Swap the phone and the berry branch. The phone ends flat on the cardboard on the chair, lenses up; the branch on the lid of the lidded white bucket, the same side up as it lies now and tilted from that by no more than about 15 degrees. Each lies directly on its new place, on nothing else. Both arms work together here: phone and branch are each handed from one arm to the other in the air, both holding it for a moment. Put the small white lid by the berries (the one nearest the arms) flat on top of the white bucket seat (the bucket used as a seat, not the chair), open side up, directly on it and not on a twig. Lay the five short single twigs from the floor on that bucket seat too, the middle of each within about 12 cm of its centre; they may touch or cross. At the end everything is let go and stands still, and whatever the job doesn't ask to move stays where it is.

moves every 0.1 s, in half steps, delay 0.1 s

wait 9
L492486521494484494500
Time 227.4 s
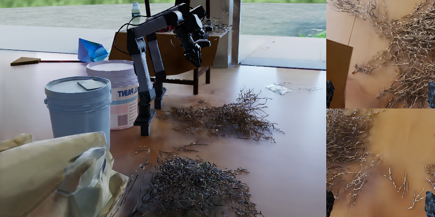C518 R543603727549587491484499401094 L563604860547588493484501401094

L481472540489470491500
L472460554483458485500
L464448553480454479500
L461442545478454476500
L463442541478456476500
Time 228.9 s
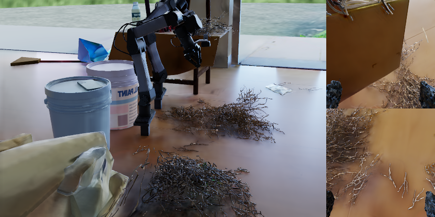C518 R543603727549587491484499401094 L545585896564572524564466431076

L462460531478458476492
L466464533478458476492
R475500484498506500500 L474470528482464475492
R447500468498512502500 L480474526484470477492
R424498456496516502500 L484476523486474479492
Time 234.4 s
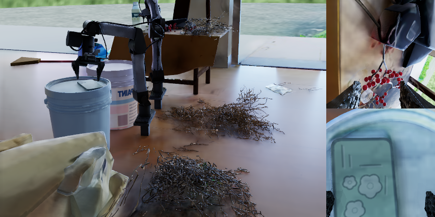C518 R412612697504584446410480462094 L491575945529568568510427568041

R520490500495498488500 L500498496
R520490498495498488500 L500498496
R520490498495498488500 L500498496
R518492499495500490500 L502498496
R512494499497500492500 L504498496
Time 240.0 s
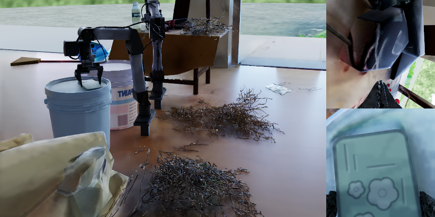C518 R414619698515584448405498469082 L491577961527555579508417555000

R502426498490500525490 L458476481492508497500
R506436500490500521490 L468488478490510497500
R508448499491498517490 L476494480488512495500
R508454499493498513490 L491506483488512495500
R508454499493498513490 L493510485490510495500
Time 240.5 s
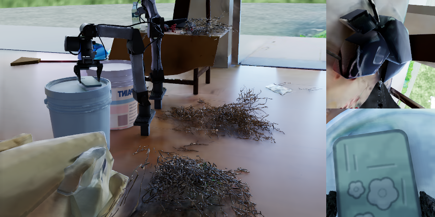C518 R414616698511584447405493469082 L483570960527555579509417555000

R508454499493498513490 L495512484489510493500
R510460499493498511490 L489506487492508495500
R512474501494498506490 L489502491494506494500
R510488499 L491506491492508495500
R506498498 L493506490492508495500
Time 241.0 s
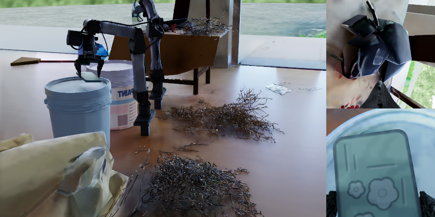C518 R415610698506583445406486469082 L481568959528556578510418556000

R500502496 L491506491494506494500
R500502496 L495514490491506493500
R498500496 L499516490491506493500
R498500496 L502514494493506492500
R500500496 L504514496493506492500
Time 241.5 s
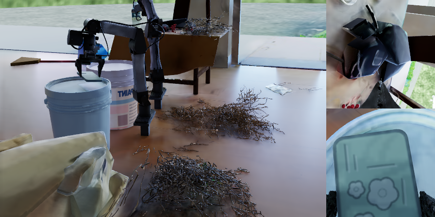C518 R415610698506583445406486469082 L479567959528557578510418556000

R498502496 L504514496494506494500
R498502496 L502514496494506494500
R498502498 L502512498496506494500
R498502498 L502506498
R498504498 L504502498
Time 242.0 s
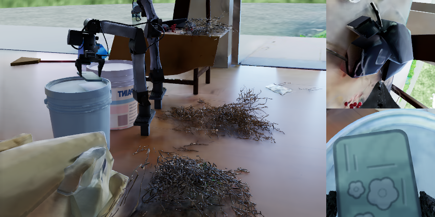C518 R415610698507583444406486469082 L479569958531558576509419558000

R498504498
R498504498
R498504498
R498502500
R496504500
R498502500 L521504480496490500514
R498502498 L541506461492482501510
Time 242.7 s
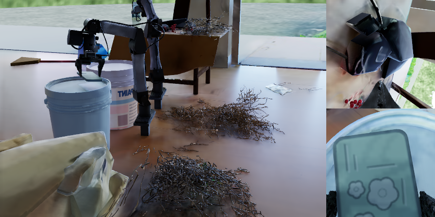C518 R415610698507583444406486469082 L481572957532561572507422562008

L556498444494472502505
L562482439508466505509
L550488444516458505510
L531498463518456503506
L511480465516458503510
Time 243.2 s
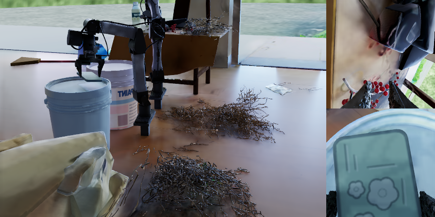C518 R415610698507583444406487469082 L497579943526566571502426568022

L495464462514462503510
L490460455510466501506
L488464451508472501500
L486470445504476502511
L484474445502480502511
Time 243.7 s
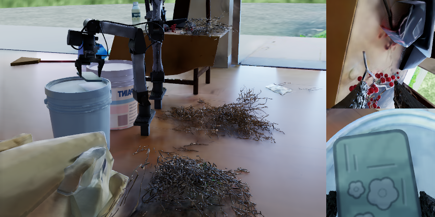C518 R415610698507583444406487469082 L499576937518565574495426567034

L484478447500482504506
L484482451500484504500
L485482457500486504500
L485482461502486504500
L485482461502488504500
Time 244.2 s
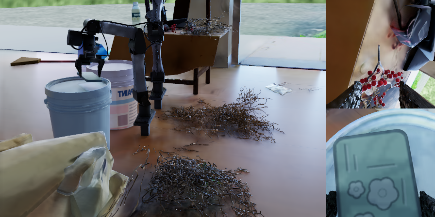C518 R415610698507583444406487469082 L499576931514569571493429570040

L487482463502488502500
L485482463504488502500
L486480469506488504500
L486482475506490504500
L486480479506490504500
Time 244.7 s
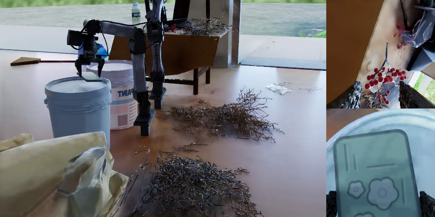C518 R415610698507583444406487469082 L499576928514570570493430571040

L487480483508490503500
L487480485508490503500
L487482487508490501500
L487482487508492501500
L489484491506494502500
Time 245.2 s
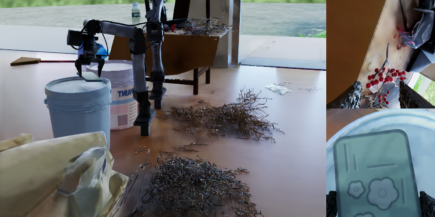C518 R415610698507583444406487469082 L497574926511568572491428569040

L494492494
hold
L502504502
L502504504
L502504502
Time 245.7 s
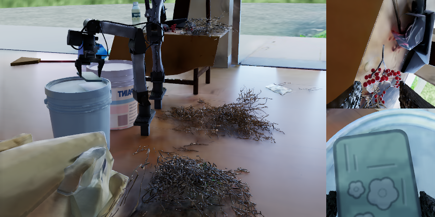C518 R415610698507583444406487469082 L497573926509567573490427568040

L502504504
L502504504
L502504504
L502504504
L502504504
L502504504
L506518522
L509530541496502498500
L513540559
L513530571504504496500
L514528577508504495500
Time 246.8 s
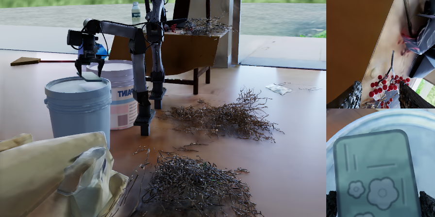C518 R415610698507583444406487469082 L498582931509573568491432573040

L516526579510504495500
L513520567512504495500
L512510555512504495500
L509500543514504495500
L509496537512504495500
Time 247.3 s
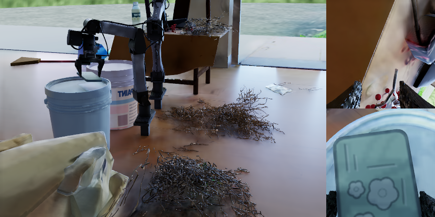C518 R415610698507583444406487469082 L499588940509572569491432573040

L507500534510504495500
L506498530508504495500
L506500528508504497500
L504500526506504498500
L504502524506504498500
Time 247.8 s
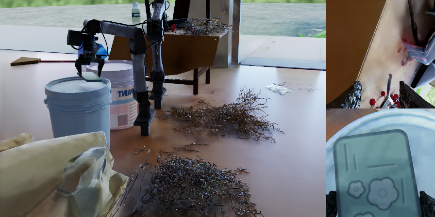C518 R415610698507583444406487469082 L500589942510571570491431572040

L504502524506504498500
L504502520506504498500
L503498518506504498500
L503496516506504498495
L503494516506504498495
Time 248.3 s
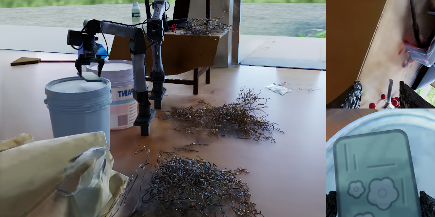C518 R415610698507583444406487469082 L500590943510571570491431572037

L503494516506504498492
L503496514506502498492
L503500510504502498492
L502500504502502500492
L500496502500500500492
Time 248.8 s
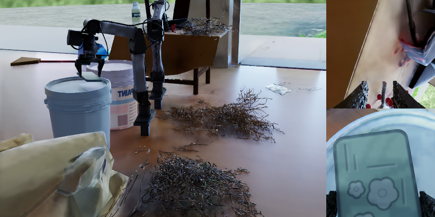C518 R415610698507583444406487469082 L500589945512569571491429570025

L500496500500500500492
L498496498500500500492
L498494496502500500492
L498494496502500500493
L500494496502500500495
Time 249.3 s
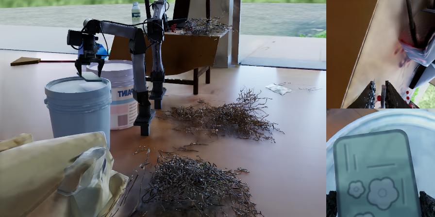C518 R415610698507583444406487469082 L500590945512570571492430571008

L500494496502500500495
L500494496502500500495
L500494496502500500495
L500494496
L500494496
